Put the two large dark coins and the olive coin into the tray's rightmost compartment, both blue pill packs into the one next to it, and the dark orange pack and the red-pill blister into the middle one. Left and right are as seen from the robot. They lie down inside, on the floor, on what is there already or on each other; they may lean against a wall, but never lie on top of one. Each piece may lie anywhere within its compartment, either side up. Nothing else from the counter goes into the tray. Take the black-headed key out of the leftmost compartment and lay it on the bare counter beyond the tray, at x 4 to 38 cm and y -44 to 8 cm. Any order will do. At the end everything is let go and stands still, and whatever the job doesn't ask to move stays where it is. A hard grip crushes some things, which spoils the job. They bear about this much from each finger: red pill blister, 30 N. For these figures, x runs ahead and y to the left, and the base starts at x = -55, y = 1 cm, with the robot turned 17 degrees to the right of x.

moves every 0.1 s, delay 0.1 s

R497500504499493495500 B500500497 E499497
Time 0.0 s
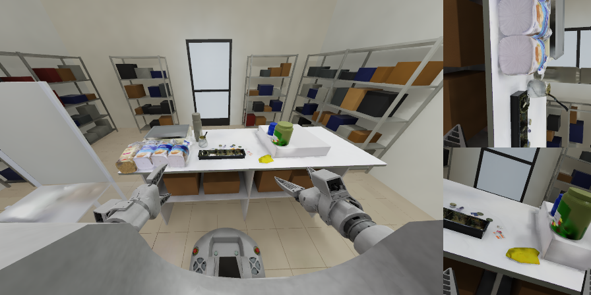C533 R568592337502533594596472508119e536561179 L442596338500536593499407536119e456560173 E500533

R495500509497486490500
R492497513497484489500e552543515
R491494514498483489500e556541520
R489495514498482488500
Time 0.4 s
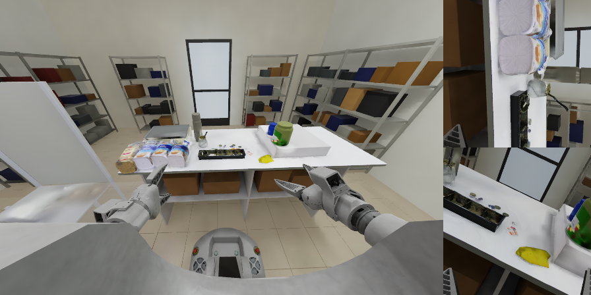C533 R568594339490538592588461526119e548572183 L442596338500536593499407536119e456560173 E500533

R491496514498483488500
R492497514498483488500
R492497514498483488500
R493497514497483488500
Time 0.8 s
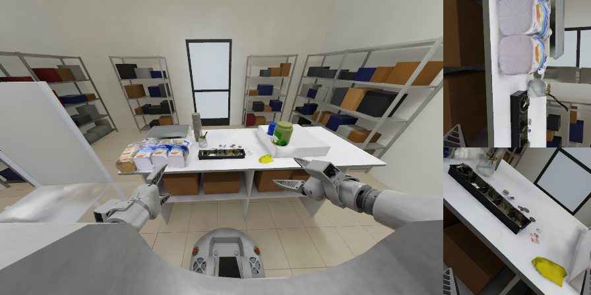C533 R565593344475545586572449548119e569584196 L442596338500536593499407536119e456560173 E500533

R493497513497483488500
R494497514498483488500
R494497513498483488500
R494496513498483487500e562481540
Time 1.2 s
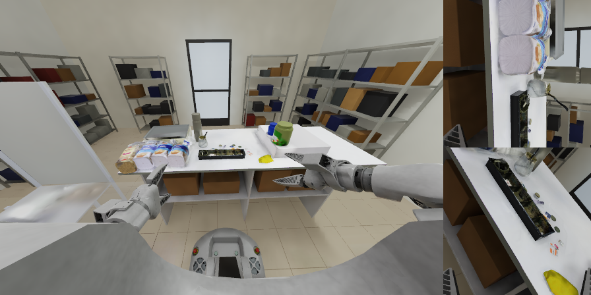C533 R563593348464554576550442565119e590588212 L442596338500536593499407536119e456560173 E500533

R494496514498483487500e564472539
R495500512497483486500
R496499512497483487500
R495497512497483487500e542462542
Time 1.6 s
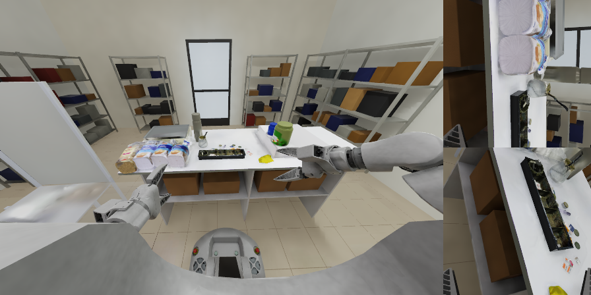C533 R560593352457564564523440576119e611579228 L442596338500536593499407536119e456560173 E500533

R496496513498483487500e542452541
R496499512498483486500
R496499512497483487500
R497495514498483487500e523444542
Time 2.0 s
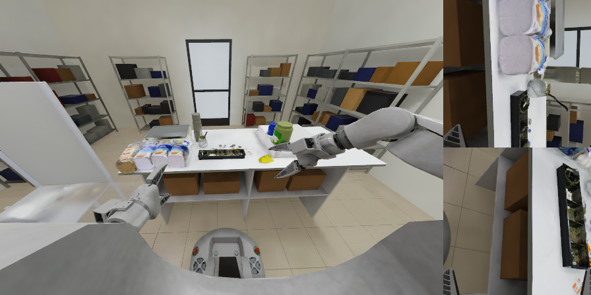C533 R557593356455574549494442581119e624563244 L442596338500536593499407536119e456560173 E500533

R499493516499483487500e520434541
R500494515499483486500
R502489518500483486500
R501479524501482486500e485506562
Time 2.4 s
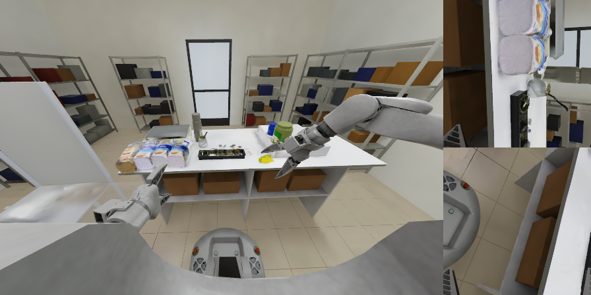C533 R555597358457584533467451581119e630545260 L442596338500536593499407536119e456560173 E500533

R496477527501479485500e484495567
R489476529501476485500e485470570
R491475530501475483500e485449569
R495475530501473480500e482432569
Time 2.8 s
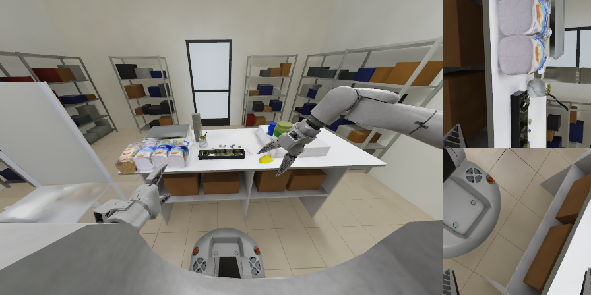C533 R554598361461589523449459576119e627544274 L442596338500536593499407536119e456560173 E500533

R498474531501471478500e477421569
R502474532501470476500e470413569
R506473533501469474500e463409568
R512472529503477479500e470420549
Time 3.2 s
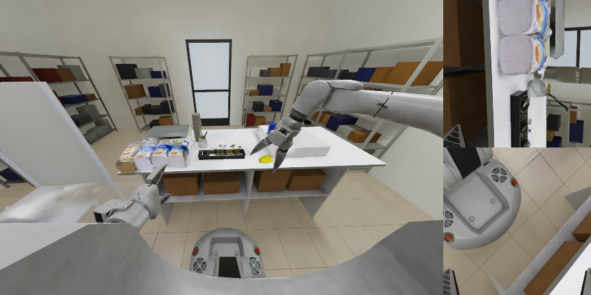C533 R548599365468594511429469563119e622532290 L442596338500536593499407536119e456560173 E500533

R513471529503480481500e468432541
R507472528504483485500e468449533
R496481519502487491500
R495492507500493496500
